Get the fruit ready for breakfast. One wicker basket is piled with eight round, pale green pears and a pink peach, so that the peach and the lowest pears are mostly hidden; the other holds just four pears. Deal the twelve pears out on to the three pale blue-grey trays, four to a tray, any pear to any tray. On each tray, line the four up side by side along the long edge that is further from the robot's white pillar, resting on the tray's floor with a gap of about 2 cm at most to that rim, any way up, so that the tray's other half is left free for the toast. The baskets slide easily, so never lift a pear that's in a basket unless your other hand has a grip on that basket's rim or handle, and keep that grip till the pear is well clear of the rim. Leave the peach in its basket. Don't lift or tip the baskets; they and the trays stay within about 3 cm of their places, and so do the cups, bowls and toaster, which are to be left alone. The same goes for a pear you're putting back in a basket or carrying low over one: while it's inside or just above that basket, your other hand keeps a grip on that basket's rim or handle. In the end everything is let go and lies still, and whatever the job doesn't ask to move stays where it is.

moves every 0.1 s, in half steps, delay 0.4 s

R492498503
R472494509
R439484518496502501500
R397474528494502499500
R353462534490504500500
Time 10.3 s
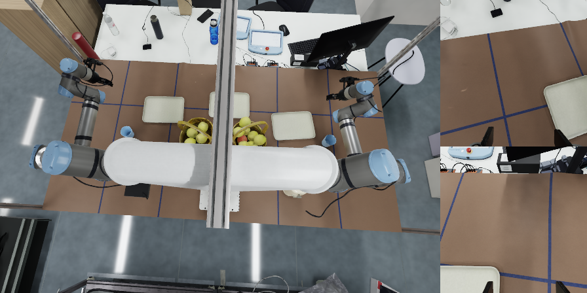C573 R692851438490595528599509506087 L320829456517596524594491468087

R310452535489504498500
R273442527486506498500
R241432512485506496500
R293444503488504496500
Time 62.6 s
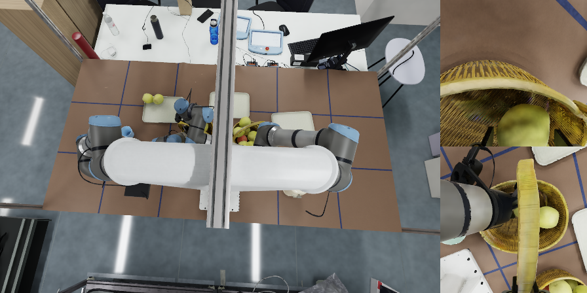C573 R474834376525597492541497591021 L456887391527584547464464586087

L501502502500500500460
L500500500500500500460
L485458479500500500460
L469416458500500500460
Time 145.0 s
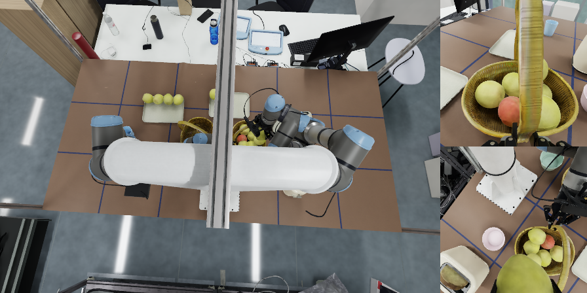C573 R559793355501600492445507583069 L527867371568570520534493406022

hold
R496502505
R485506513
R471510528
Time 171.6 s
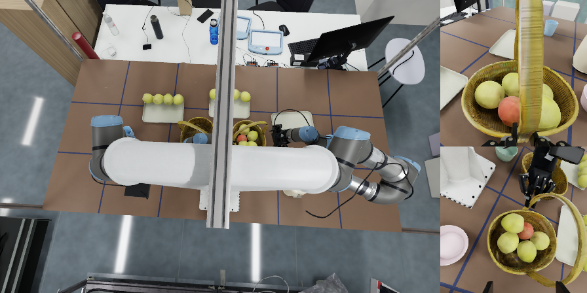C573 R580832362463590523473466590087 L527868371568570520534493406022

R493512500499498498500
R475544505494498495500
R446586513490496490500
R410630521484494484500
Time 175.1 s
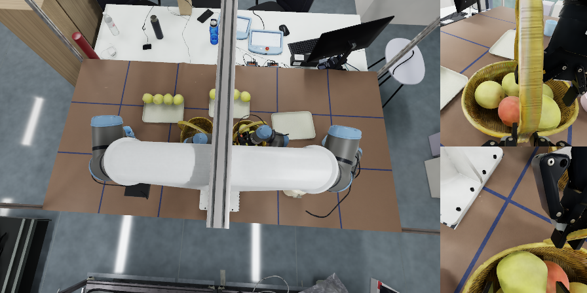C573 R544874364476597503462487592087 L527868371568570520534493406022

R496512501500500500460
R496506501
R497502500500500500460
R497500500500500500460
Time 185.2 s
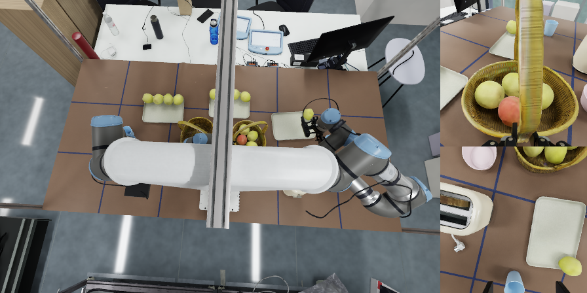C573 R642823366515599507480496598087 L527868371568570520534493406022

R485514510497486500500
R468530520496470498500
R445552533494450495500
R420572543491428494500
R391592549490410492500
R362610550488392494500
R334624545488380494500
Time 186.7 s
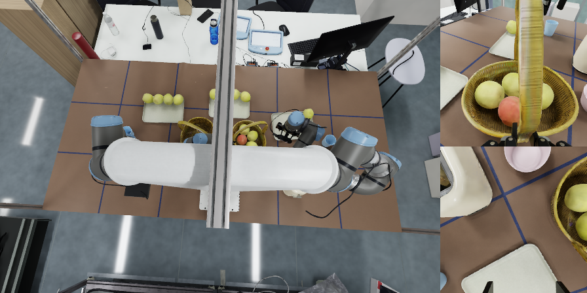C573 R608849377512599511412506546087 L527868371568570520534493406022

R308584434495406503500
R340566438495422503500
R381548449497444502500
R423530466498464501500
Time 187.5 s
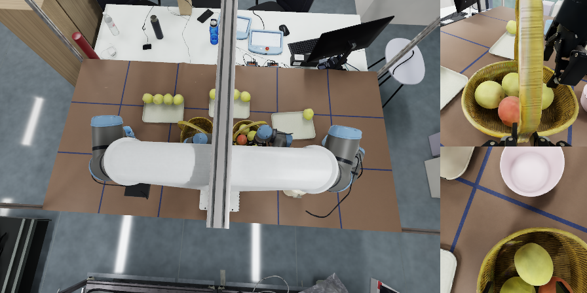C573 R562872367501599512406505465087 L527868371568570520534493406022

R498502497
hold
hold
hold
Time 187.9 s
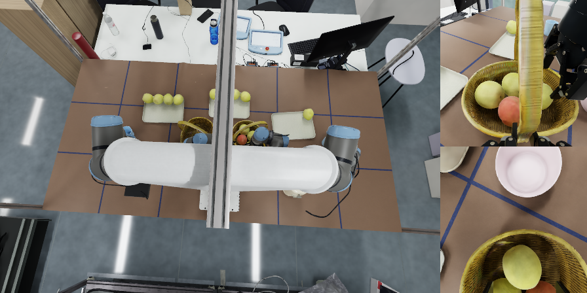C573 R558873365500599512409504459087 L527868371568570520534493406022

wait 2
R503512500
R502524503
R503536505
R503544505
R503548505499502498500
R503546505
R503546505
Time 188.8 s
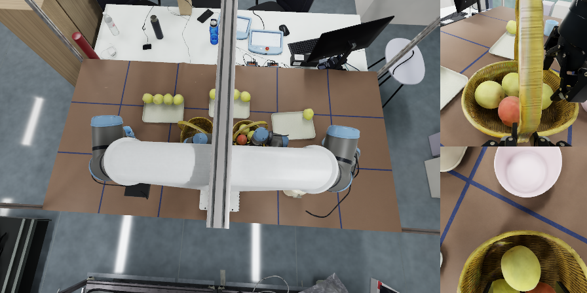C573 R558874365500599512409505459087 L527868371568570520534493406022

R501546504
R499546506499502498500
R499548506
R499548506
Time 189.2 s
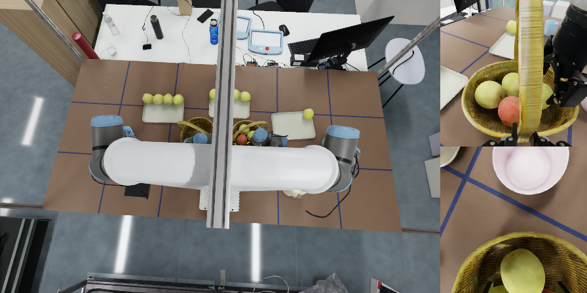C573 R558880365500599511409505459087 L527868371568570520534493406022

R499546506
R499534506499502498460
R498522504500502500460
R500512503498502501460
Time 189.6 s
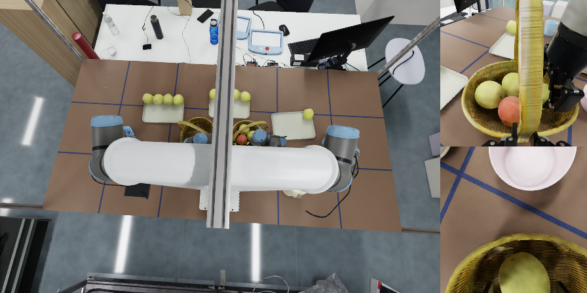C573 R558885366501599511409505460087 L527868371568570520534493406022

R498506501
R498502501498500501460
R498500501500500500460
R496452498500500500460
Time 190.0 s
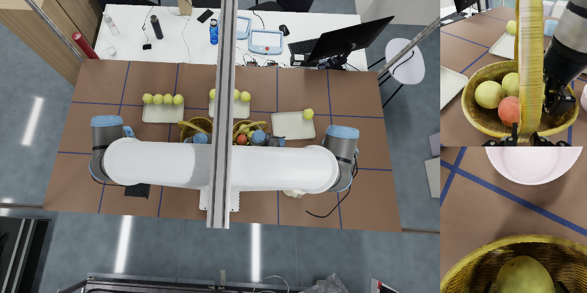C573 R558890366502599511408506461082 L527868371568570520534493406022

R495404493500500500460
R533374492501516502490
R570360488503532500490
R609362488504546502490
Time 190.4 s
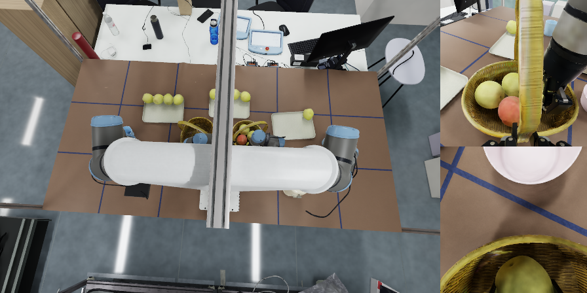C573 R558890366501599510408505461072 L527868371568570520534493406022

R597396489503540500490
R609398488504546502490
R617396489504550502490
R630388487504556502490
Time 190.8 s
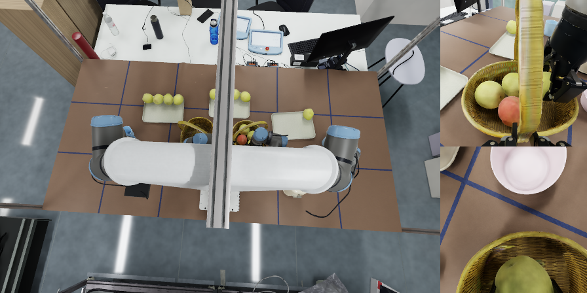C573 R559880366501599510407505464072 L527868371568570520534493406022

R642378487504560502490
R611404488504548502490
R616402488504550502490
R582430492503536500490
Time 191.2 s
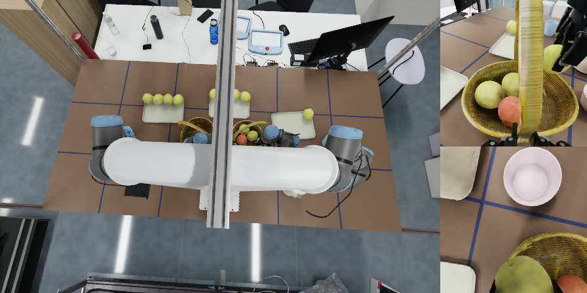C573 R574865364503599511401505485072 L527868371568570520534493406022

R559450493501524502490
R534470496500514500490
R518484497500506500490
R509492499
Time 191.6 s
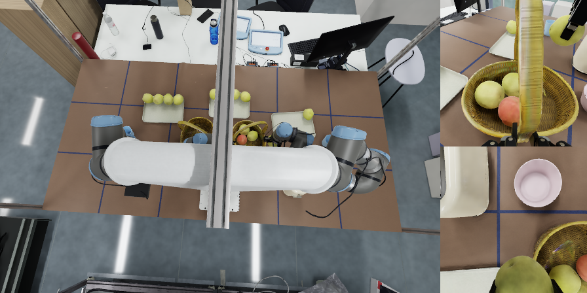C573 R589852363505599512400504507072 L527868371568570520534493406022

R506494498
R503496498
hold
hold
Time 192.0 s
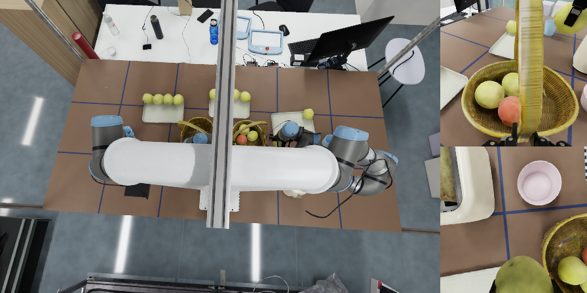C573 R594848363505599512401503515072 L527868371568570520534493406022

hold
hold
hold
R500508507500502500490
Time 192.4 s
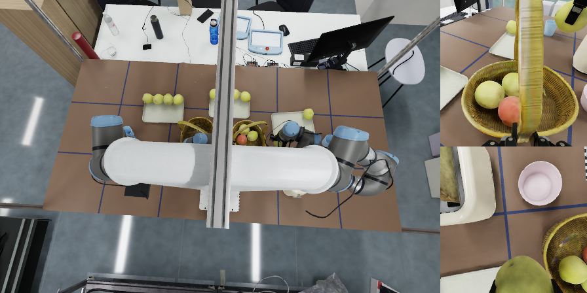C573 R595847363505599512401504515072 L527868371568570520534493406022

R507524524500508500490
R519550555502516499490
R536576590502526499490
R556602626502534499490
R579620659503544500490
R605630685503550500490
R588600651503540500490
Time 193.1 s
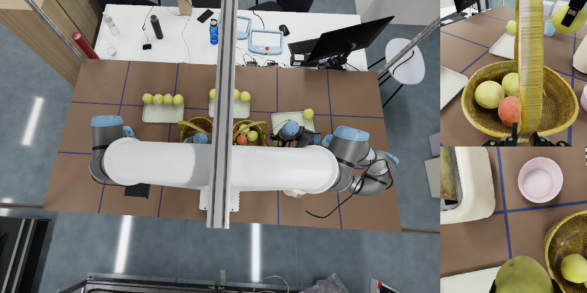C573 R596850365506599512402504518072 L527868371568570520534493406022

R608598662504544502490
R625592669504548502490
R650592683505552504490
R623570646504542502490
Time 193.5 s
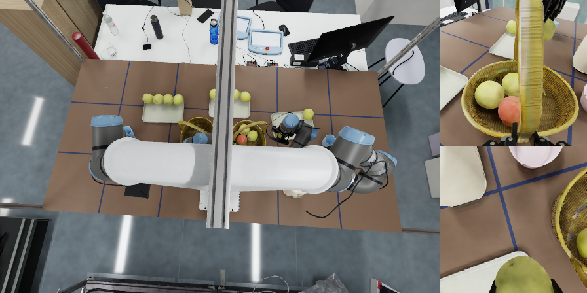C573 R604863382509599512406504534072 L527868371568570520534493406022

R635562645505542504490
R638550635505540504490
R641544629503540505490
R630534614503536505490
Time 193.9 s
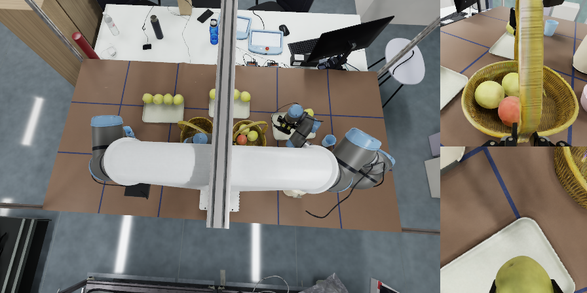C573 R618875402510599511414503551072 L527868371568570520534493406022

R605524588503528505490
R570514559502520503490
R541506535502512503490
R521502520501506502490
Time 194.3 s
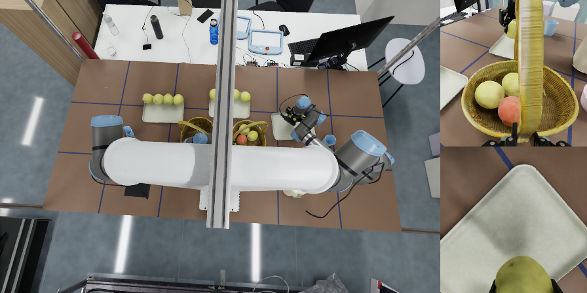C573 R634882418511599511424501565072 L527868371568570520534493406022

R510500510
R505498507
R501498504
R501498504
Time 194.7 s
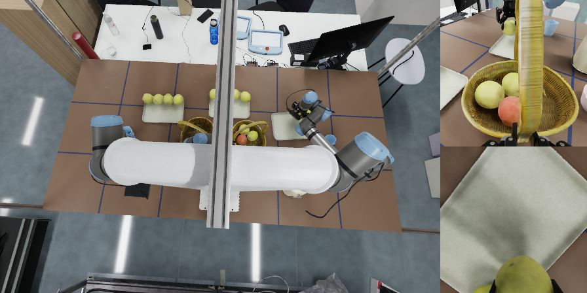C573 R644884426511599511430499572072 L527868371568570520534493406022

hold
hold
hold
hold
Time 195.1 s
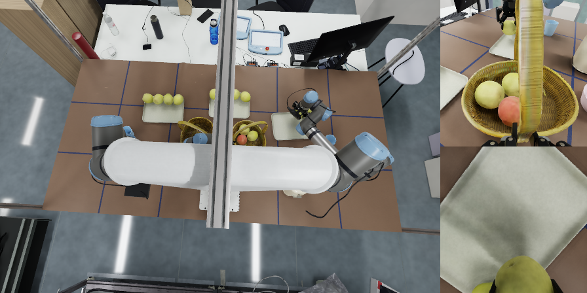C573 R645885427510599511431499573072 L527868371568570520534493406022

hold
R500512497
R501524494
R501536494
R500544493
R500538493
R499528496500500500515
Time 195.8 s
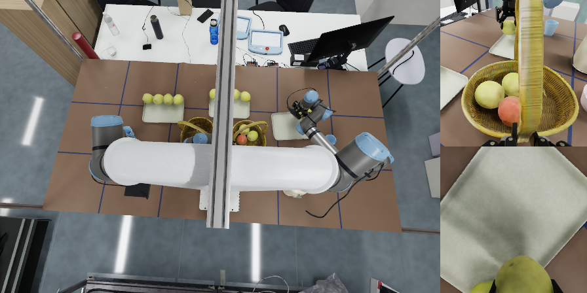C573 R645884428510599511431499573072 L527868371568570520534493406022

R499518496500500500515
R499510498500500500515
R499506498500500500515
R493456493500500500515
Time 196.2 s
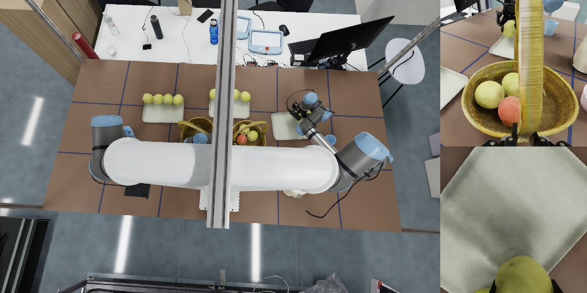C573 R646888427510599511431499573072 L527868371568570520534493406022

R486406490
R472376456
R465360425
R470392428
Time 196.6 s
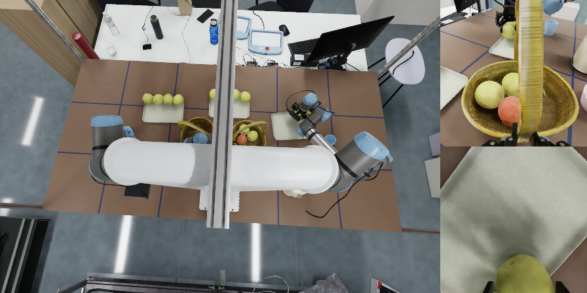C573 R646890427510599512431499573086 L527868371568570520534493406022

R477426443
R488456465
R496478481
R498490490
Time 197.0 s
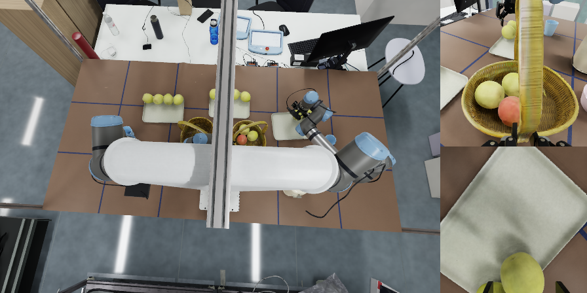C573 R642878423510599512431498573086 L527868371568570520534493406022

R501496494
hold
hold
R501504502
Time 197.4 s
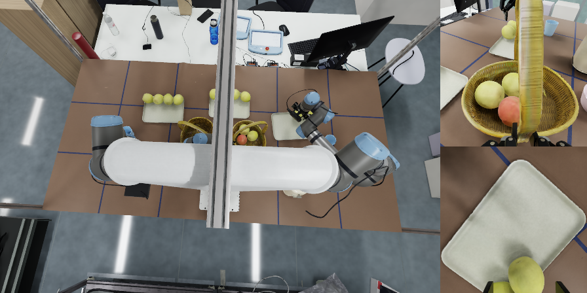C573 R640871418510599512431498573086 L527868371568570520534493406022

R500504503
R500504503
R500502503
hold
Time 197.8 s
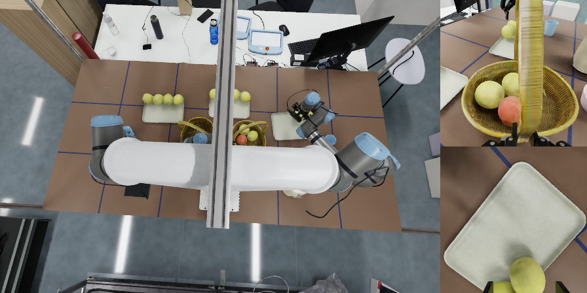C573 R640870417510599512431498573086 L527868371568570520534493406022

hold
hold
hold
hold
hold
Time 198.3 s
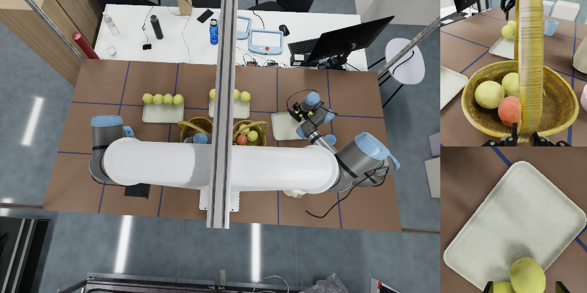C573 R641871417510599511431499573086 L527868371568570520534493406022

R497502495499496498500
R484506487499486496500
R465514471500470493500
R442522452500450490500
R420530431500430486500
R397532411499412484500
R379532392499396481500
R364528375501382480500
R355520362501372480500
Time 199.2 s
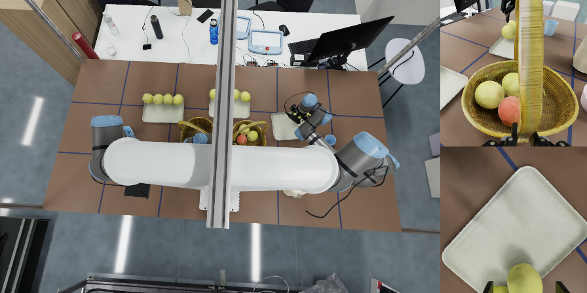C573 R638872415511599512426500567086 L527868371568570520534493406022

R348508352502364479500
R348496345503362481500
R349484342505362482500
R354472343507366483500
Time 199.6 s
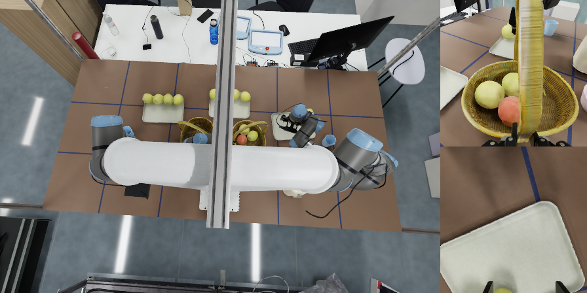C573 R625875405512598516406506535086 L527868371568570520534493406022

R366462350509374484500
R377454359508384487500
R392452373509396489500
R410452392509410492500
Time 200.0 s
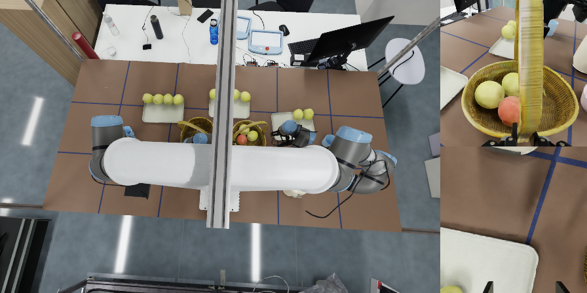C573 R604876384508597525405515472086 L527868371568570520534493406022

R429458413508428494500
R448466436507448495500
R469478458503466498500
R483486475502482499500
